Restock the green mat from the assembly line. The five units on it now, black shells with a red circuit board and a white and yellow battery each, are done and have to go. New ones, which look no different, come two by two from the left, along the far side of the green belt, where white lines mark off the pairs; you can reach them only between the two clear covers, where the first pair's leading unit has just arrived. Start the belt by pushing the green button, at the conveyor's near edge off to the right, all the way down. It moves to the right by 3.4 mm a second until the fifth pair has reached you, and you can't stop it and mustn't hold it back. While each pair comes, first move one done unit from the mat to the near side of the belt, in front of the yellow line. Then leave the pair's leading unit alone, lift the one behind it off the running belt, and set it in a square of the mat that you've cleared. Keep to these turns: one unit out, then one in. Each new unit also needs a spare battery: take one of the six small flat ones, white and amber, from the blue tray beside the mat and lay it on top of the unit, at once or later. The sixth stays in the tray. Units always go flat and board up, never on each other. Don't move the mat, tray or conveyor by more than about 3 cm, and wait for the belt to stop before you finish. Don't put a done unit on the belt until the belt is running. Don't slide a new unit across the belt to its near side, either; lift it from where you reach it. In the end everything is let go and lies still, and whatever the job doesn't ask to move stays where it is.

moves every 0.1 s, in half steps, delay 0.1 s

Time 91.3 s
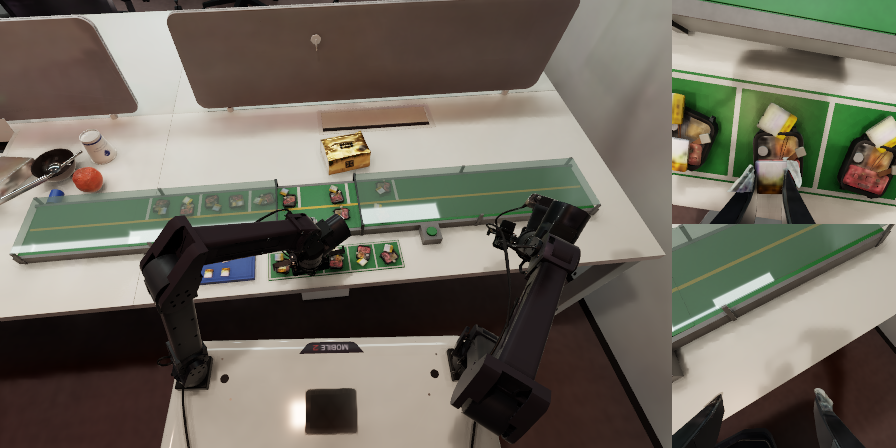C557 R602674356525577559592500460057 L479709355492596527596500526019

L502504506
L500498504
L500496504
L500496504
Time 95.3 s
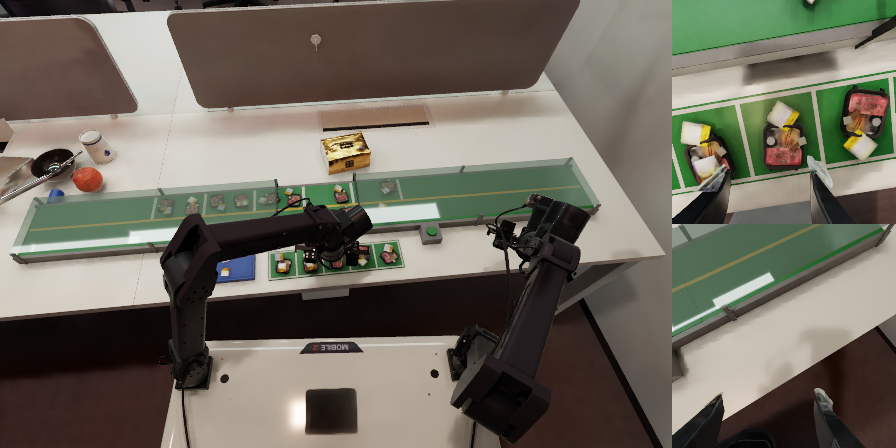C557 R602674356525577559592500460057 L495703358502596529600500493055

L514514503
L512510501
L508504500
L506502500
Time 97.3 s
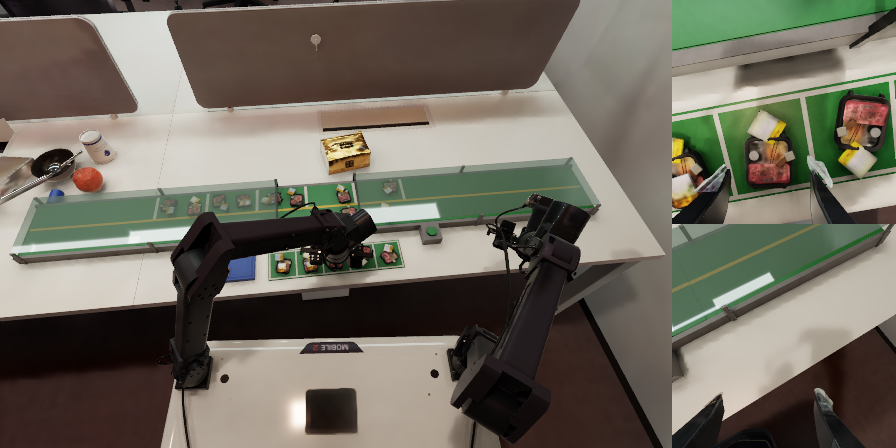C557 R602674356525577559592500460057 L497708359503595530600499493055

L498514502
L496516500
L496520500
L496518502
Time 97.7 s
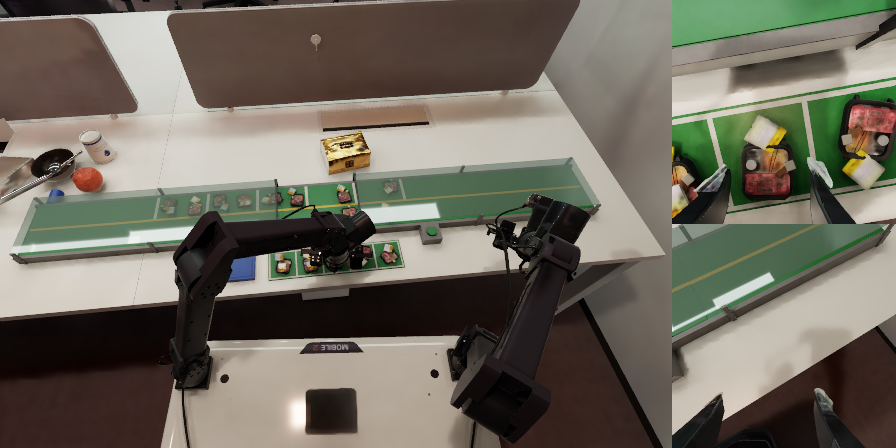C557 R602674356525577559592500460057 L497710360503595530600499494055

L496512502
L496506502
L496504500
L494504500
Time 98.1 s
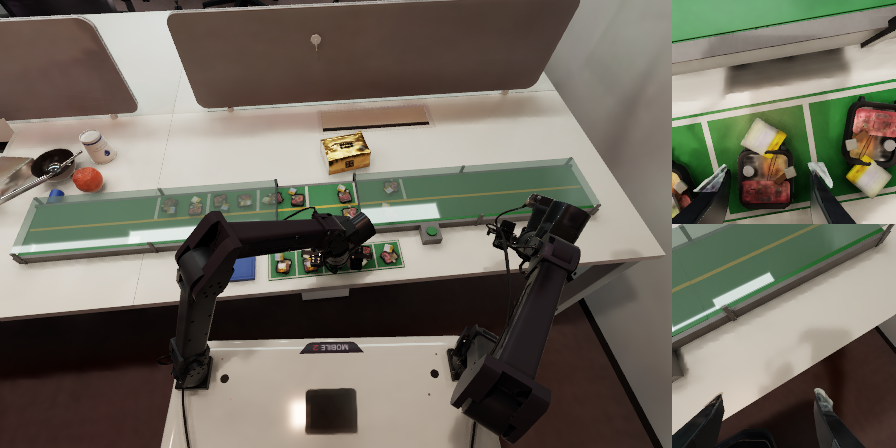C557 R602674356525577559592500460057 L498712360503595530600499494055

L494504500
L496504500
hold
hold
L498500500500498502467
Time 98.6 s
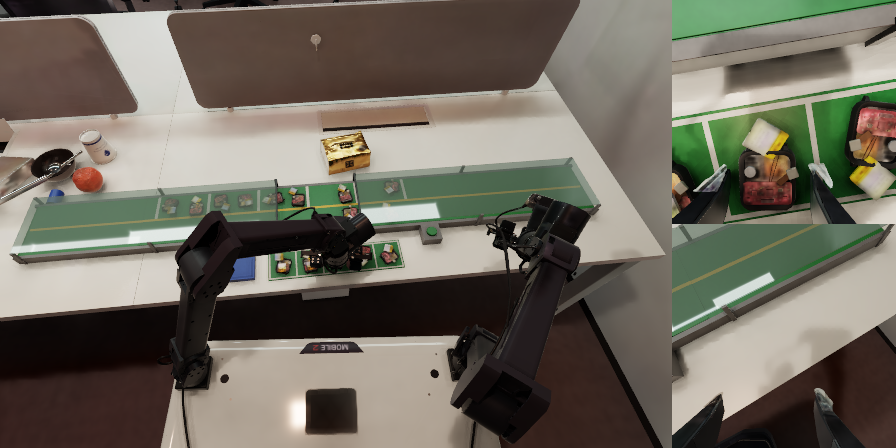C557 R602674356525577559592500460057 L497712360503595530600499494055

L498500500500498502467
L498500500500500502480
L500500500500500500487
L500500500500500500487
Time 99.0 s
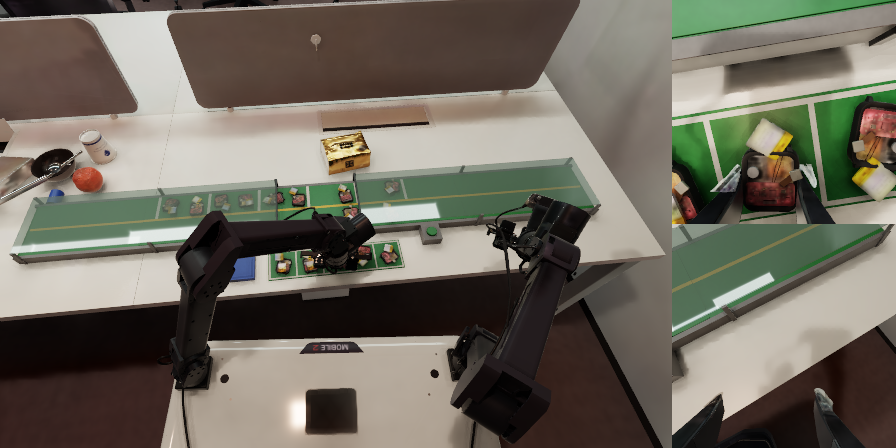C557 R602674356525577559592500460057 L497712360502596529600499495036

L500500500500500500487
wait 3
L500480504
L498460506
L493450526500492500490
L486450541500488500490
L481462555500482500490
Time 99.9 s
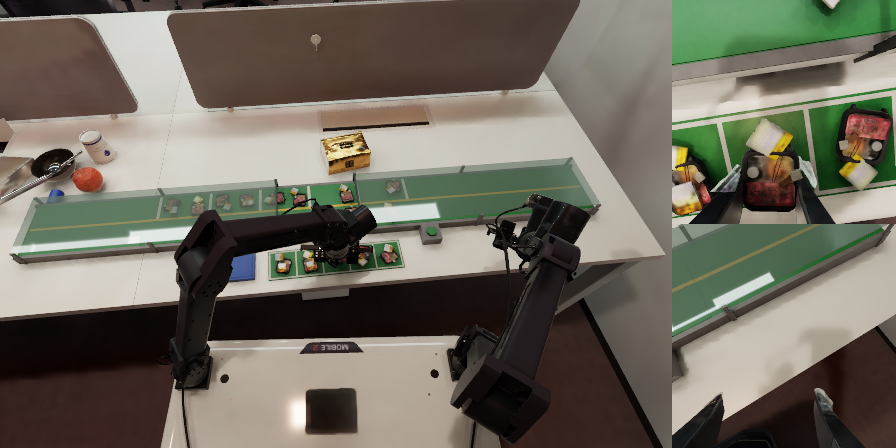C557 R602674356525577559592500460057 L497706363502595530600499497036

L477480559498480502490
L477488561498480502490
L479490561500480500490
L488494537500486500490
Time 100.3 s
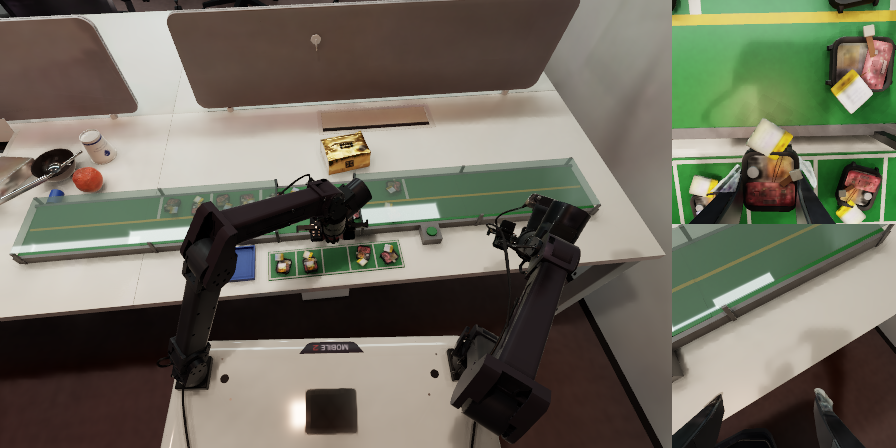C557 R602674356525577559592500460057 L493701375498596529600499510036

L488496531500490500490
L490498534500490500490
L490498538500490500490
L491498522500494500490
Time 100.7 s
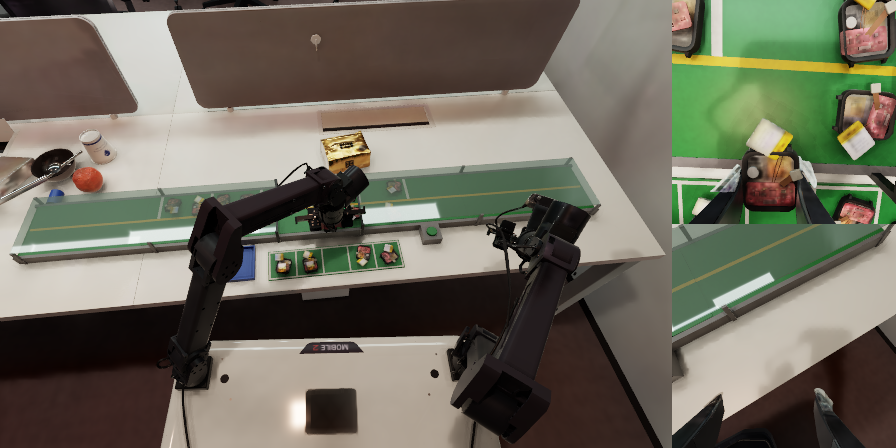C557 R602674356525577559592500460057 L491701382496595529599499517036

L493504514
L497508514500498500490
L497510518
L497508516
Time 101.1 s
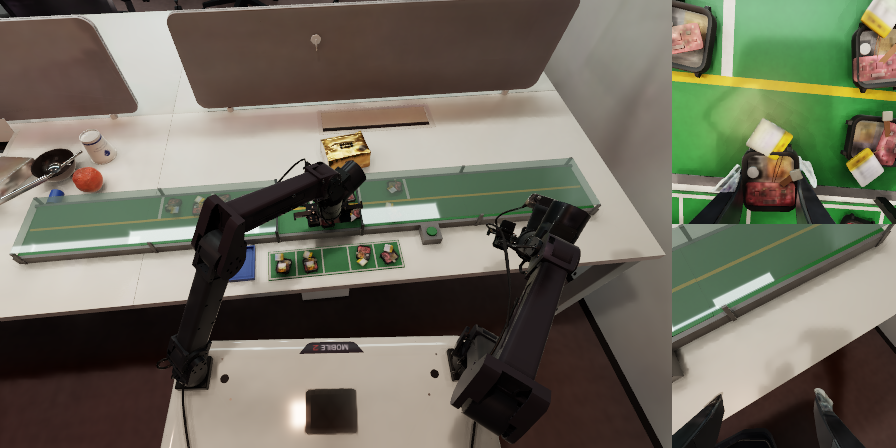C557 R602674356525577559592500460057 L490702385494596529598500520036

L499504512500498498490
L504506508
L504510504
L504514502
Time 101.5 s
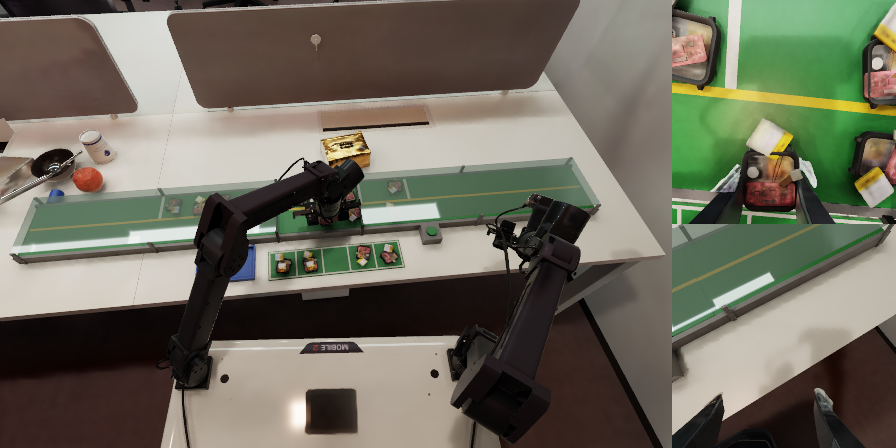C557 R602674356525577559592500460057 L489703387494596529598500521036

L502512500
L502508500
hold
hold
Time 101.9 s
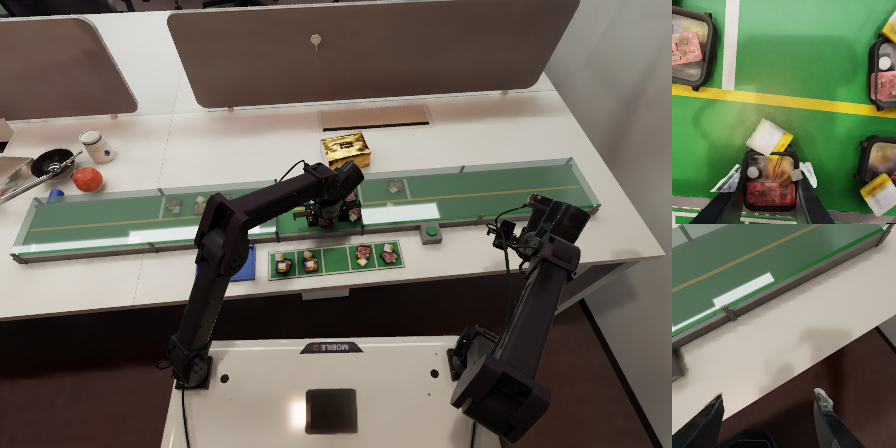C557 R602674356525577559592500460057 L489705387494596529598500521036

hold
L504500500500500500520
L506500500500500500520
L506500500500500500514
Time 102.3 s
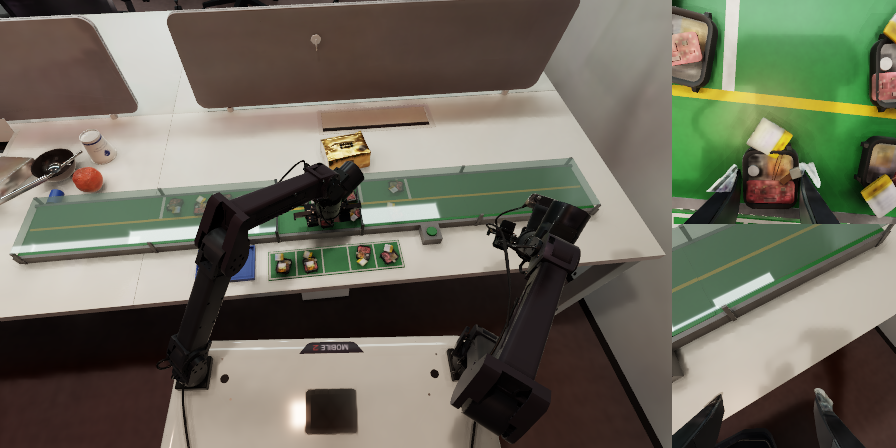C557 R602674356525577559592500460057 L490705387494596529598500521047

L504498500
hold
hold
hold
